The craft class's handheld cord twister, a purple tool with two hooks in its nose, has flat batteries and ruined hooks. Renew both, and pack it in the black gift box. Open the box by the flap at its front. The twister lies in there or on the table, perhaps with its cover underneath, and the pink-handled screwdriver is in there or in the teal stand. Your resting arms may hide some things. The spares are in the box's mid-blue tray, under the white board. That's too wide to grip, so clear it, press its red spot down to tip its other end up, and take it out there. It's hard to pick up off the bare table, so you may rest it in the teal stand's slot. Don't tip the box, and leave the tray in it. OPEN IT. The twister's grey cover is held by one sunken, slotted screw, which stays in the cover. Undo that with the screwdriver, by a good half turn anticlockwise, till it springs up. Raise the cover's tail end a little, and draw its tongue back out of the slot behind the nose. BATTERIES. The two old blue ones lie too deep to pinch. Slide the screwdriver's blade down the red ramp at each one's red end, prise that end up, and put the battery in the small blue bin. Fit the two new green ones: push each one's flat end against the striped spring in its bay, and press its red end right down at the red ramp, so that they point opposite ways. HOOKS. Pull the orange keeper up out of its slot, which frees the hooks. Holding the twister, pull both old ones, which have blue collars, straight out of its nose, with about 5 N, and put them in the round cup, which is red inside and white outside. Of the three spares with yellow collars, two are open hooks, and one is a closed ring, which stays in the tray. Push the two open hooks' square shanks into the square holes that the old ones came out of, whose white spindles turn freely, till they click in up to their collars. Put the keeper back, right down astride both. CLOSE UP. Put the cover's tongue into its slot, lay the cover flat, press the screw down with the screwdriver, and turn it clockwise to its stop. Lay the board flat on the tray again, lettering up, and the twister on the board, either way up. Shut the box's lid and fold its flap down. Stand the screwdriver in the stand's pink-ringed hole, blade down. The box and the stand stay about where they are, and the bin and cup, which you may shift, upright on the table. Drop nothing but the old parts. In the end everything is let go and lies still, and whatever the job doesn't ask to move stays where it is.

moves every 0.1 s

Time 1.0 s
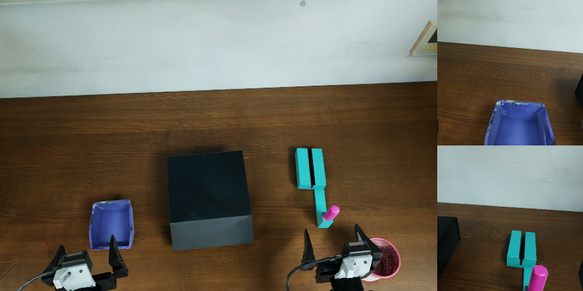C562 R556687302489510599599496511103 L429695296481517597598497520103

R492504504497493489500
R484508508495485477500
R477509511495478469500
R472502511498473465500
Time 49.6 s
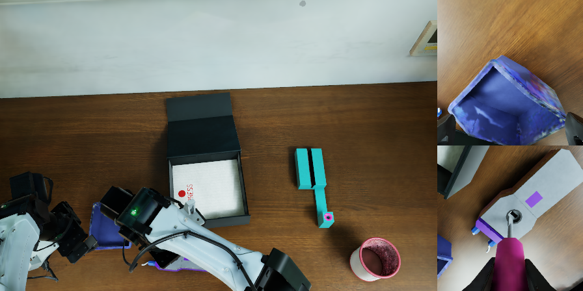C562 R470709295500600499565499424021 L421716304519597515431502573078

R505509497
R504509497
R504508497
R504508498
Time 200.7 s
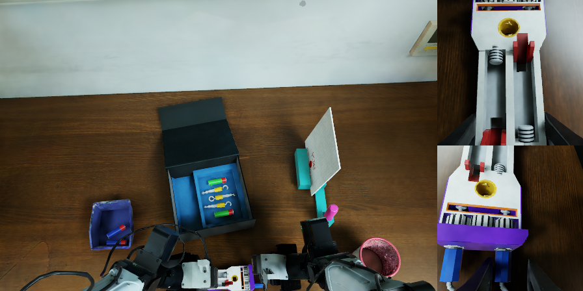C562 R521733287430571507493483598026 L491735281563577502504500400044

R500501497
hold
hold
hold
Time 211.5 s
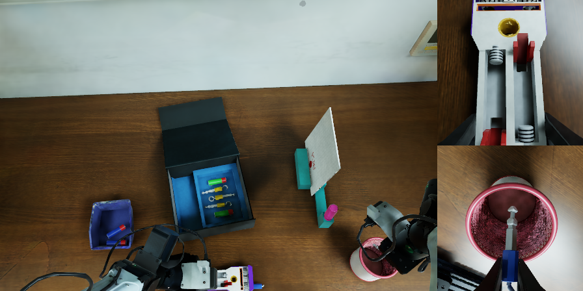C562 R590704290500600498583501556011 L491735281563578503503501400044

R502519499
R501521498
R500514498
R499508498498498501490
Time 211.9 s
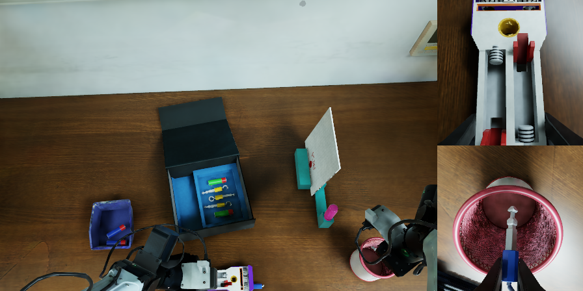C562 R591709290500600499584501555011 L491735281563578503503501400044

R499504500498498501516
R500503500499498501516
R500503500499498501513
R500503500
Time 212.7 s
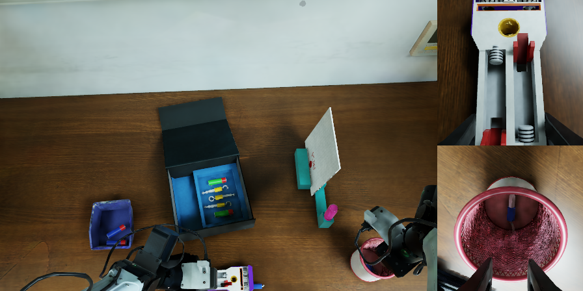C562 R590710289498600496582504557026 L491735281563578503503501400044

R457476495511479512500
R441478498520471516500
R429495496521466520500
R424511491519464523500
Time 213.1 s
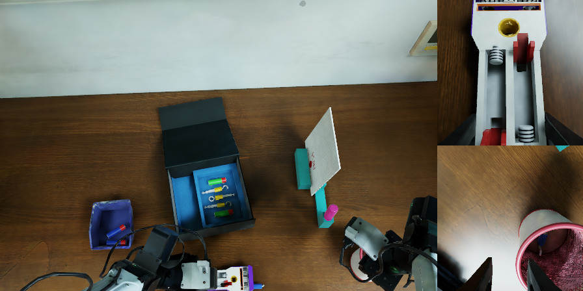C562 R574707285483598508563505578026 L491735281563578503503501400044

R425521491518465524500
R427523492519466524500
R427522492519466524500
R427521490518466525500
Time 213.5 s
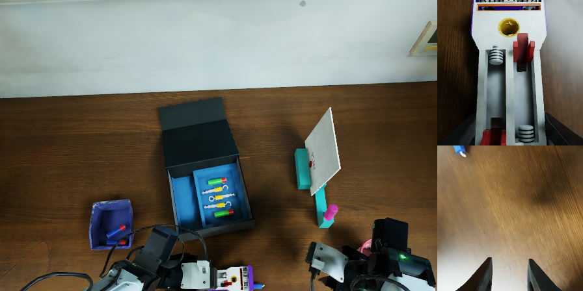C562 R553718281459590513531500595026 L491735281563578503503501400044

R428521488517467526500
R428520486516468526500
R437517486511474523500
R446514484506480520500
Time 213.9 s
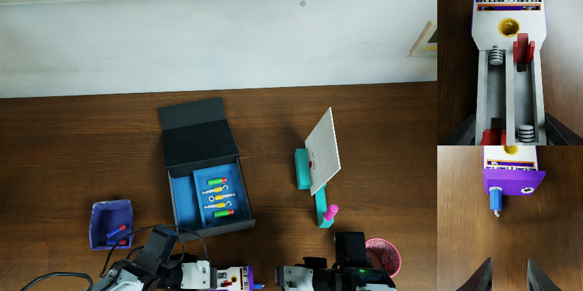C562 R534727279438577513499483599026 L491735281563578503503501400044

R460510488501489514500
R470508490497495510500
R481503493494500506500
R489500493494501505500
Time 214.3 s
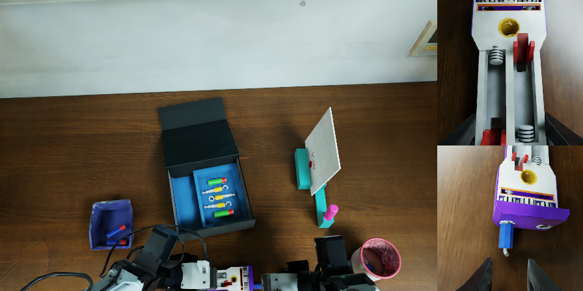C562 R526731277432573509492480598026 L491735281563578503503501400044

R493497495495501504500
R494497496496501504500
R494496496497500504500
R494496496497500504500
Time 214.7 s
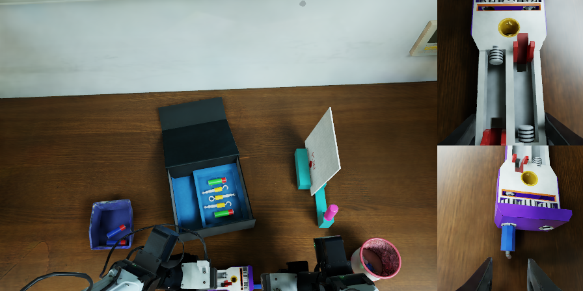C562 R526731277431572508494483598026 L491735281563578503503501400044

R494496497498500503500
R496497498
R498498499
hold
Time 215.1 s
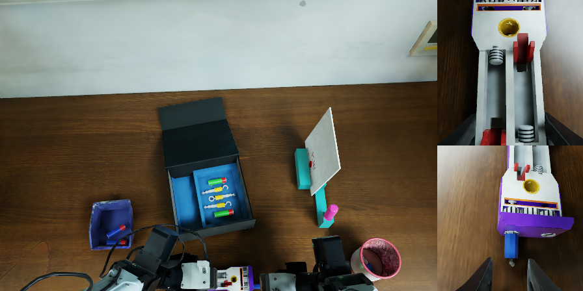C562 R525730276430571507494485599026 L491735281563578503503501400044

hold
hold
R499501501
R497502501
R496504501
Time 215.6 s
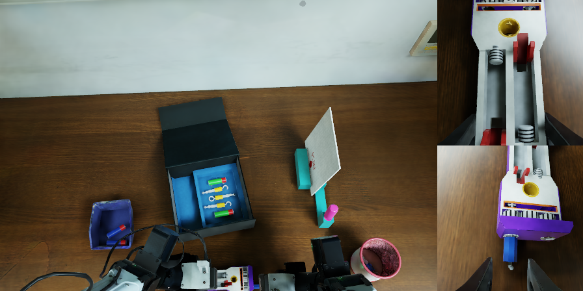C562 R524730276429570508494483598026 L491735281563578503503501400044

R496505501
R497507501
R498508500
R498509500498501498500
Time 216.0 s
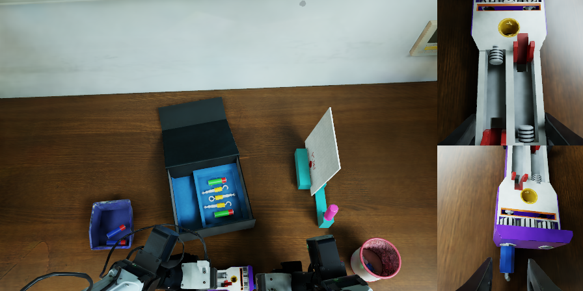C562 R522731277429570508493482598026 L491735281563578503503501400044

R498509500498501498500
R498509500498502498500
R499510500498502497500
R501509500498502497500
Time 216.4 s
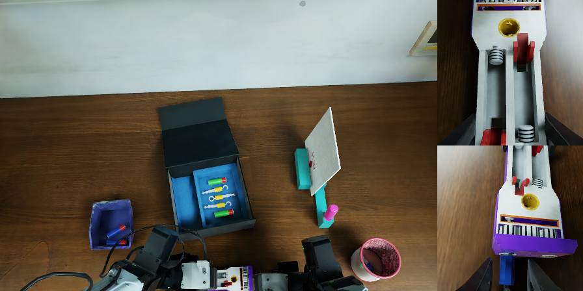C562 R520732277428569508493482598026 L491735281563578503503501400044

R503508500498502497500
R503506501498502497500
R503505501499501497500
R503505501499501497500
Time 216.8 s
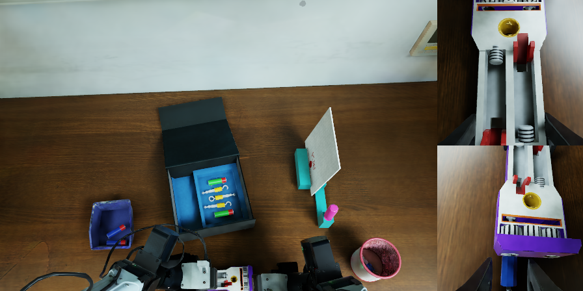C562 R520732276428569507494483598026 L491735281563578503503501400044

R503505502499501497500
R503504502
R502502502
R501500503
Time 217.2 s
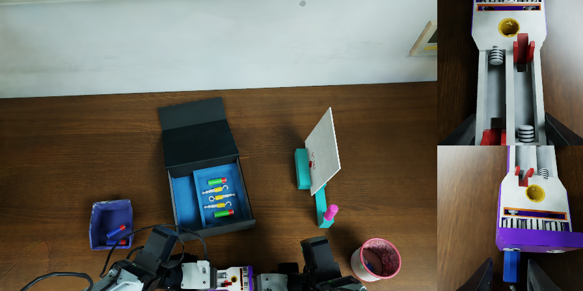C562 R521734276430571507494485599026 L491735281563578503503501400044

R500499503
R500499502
R499498502
R499498502
R499498502
R499498502
R499498502
R499498502
R499499502
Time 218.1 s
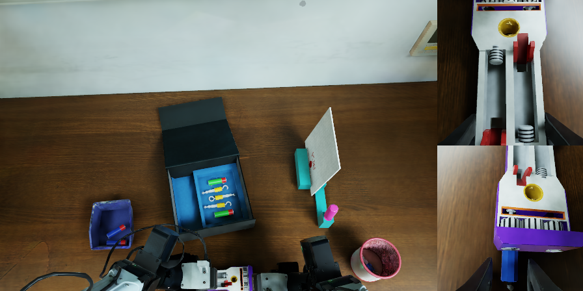C562 R521734277430571507494484599026 L491735281563578503503501400044

hold
hold
hold
R500500500500500500474
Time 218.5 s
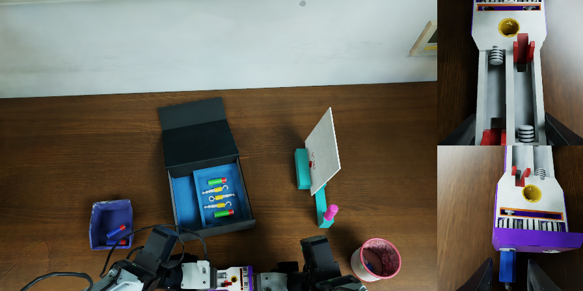C562 R521734277430571507494484599018 L491735281563578503503501400044

R500500500500500500474
R500500500500500500491
R500500500500500500491
R500500500500500500491
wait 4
R505504500500502497491 L495505497498498503490
R511507501499503495491 L489510494496497506490
R517510501499504492491 L483515492495496510490
R521513501499505490491 L478519490494495512490
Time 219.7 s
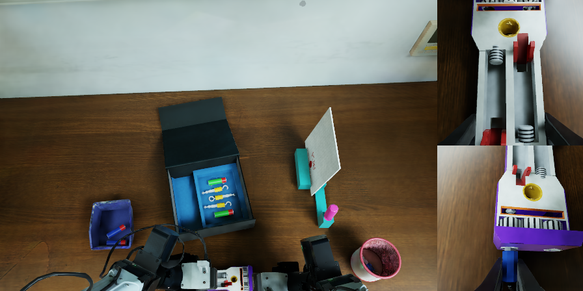C562 R521734277430571507495486599010 L491735281563578503503501400044

R523512502501504490491 L479518490494495512490
R524511503502502491491 L480517490494496512490
R521508503503501493491 L485514492495497509490
R517507503504500494491 L488512494497497507490
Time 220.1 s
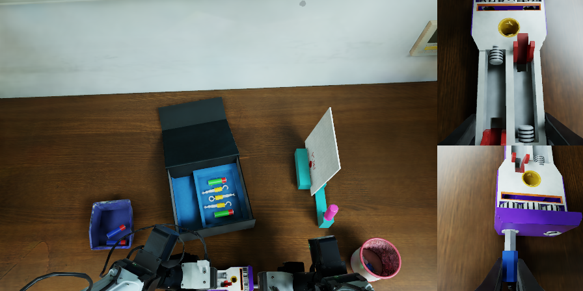C562 R524734277430572507496487599010 L491735281562578502503500400044

R513506503503499495491 L490510495497497505490
R511505502503499496491 L492509496498497505490
R508503502502500497491 L494507497498498504490
R507503502502500498491 L496506498498498502490
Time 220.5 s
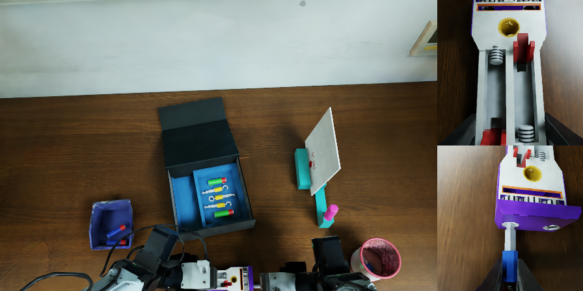C562 R525734277430572507495485599010 L491735281562578502503500400044

R505502501501500499491 L498504499499498501490
R504501501501500500491 L499503500499498501490
R503501501 L499503499
R503501501 L499503499
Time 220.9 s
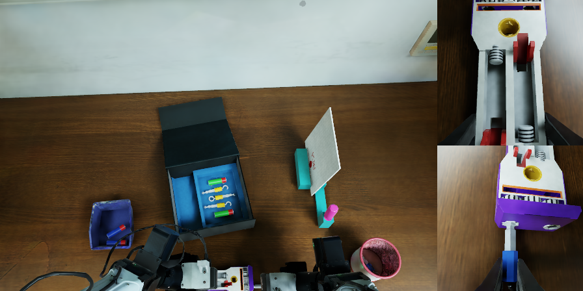C562 R525734277430571507494485599010 L491735281563578502503500400044

R503501501 L498503499
R503501501 L498503499
R503501501 L498503499
R503501501 L498503499
R502500501 L498503499
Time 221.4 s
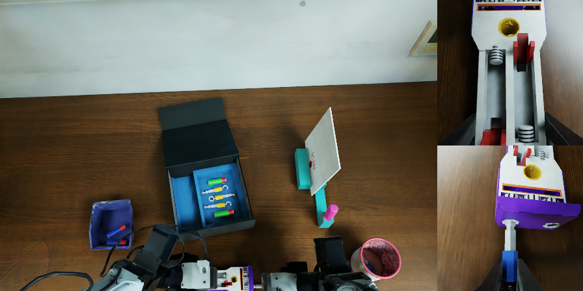C562 R526734277430571507494484599010 L491735281563578502503500400044

L498503499
L498503499
L498503499
L498503499
L498503499
L498503499
L498503499
R506500501 L498503499
R510500501 L498503499
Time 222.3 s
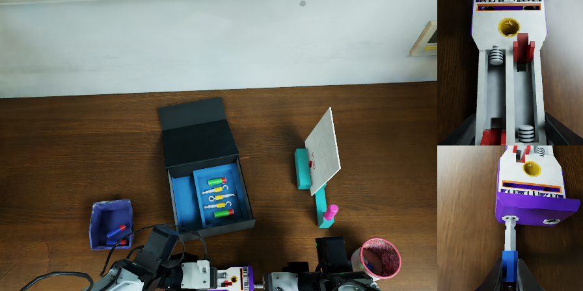C562 R527734277430572507495486599010 L491735281563578502503500400044

R511500501 L498503499
R507500501502498500491 L498503499
R505500500502497501491 L499502499499499501490
R505499498501497502491 L500501500
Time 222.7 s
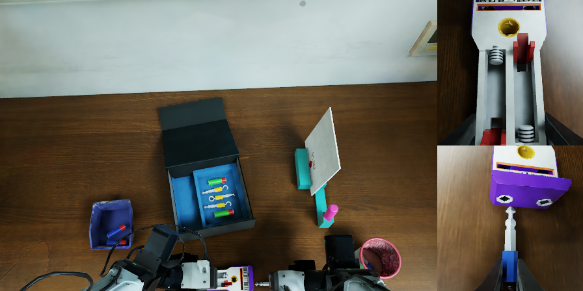C562 R531734278432573509496484599010 L491735281563578502503500400044

R505498497501497503491 L501501500500499500490
R505497498501497504491 L501500500
R501498498501497504491
R497497498502497504491
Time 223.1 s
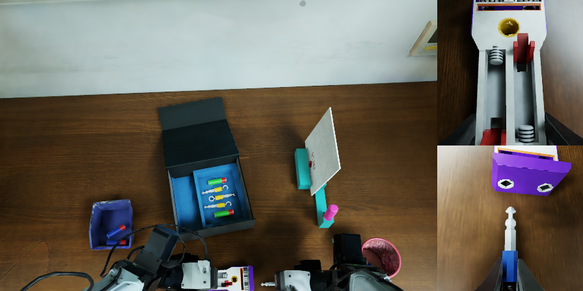C562 R534734278433573508495484599010 L491735281563578502503500400044

R494497497501497504491
R494497497500498505491
R494497497500499505491
R494496497500499505491
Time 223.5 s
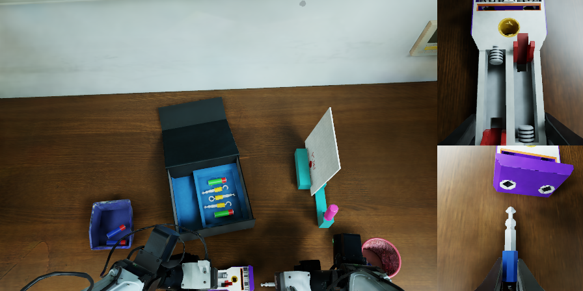C562 R534734278432573508494483598010 L491735281563578502503500400044

R495497497499499504491
R496498498499500503491
R498499498
R499499498
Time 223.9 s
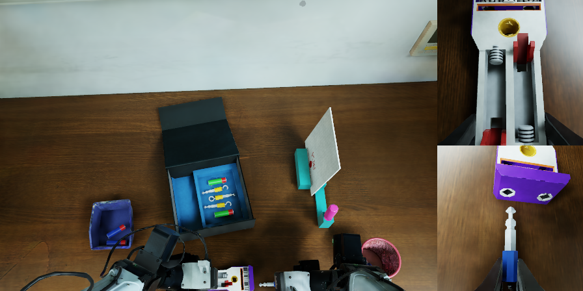C562 R533733278430571508494483598010 L491735281563578502503500400044

R499500498
hold
hold
R500481499
R500462499
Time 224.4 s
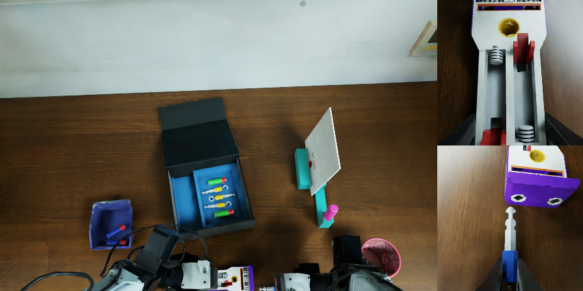C562 R532731274429570503494489599010 L491735281563578502503500400044

R501443509505500499491
R502435516508500499491
R519447516502508492491
R537461518496516486491
